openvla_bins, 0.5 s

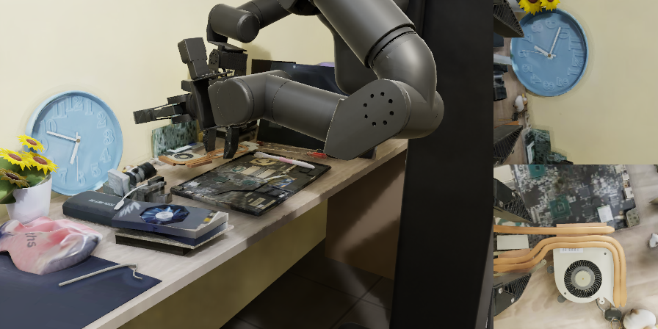R -78 -28 1424, -10 97 23, -66 -24 71, 69. L -199 -109 1152, -67 3 74, 71 -24 66, 108. Camera 499, 0 -94 -33

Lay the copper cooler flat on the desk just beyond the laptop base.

121 119 167 129 116 124 67 128 128 128 128 128 128 255
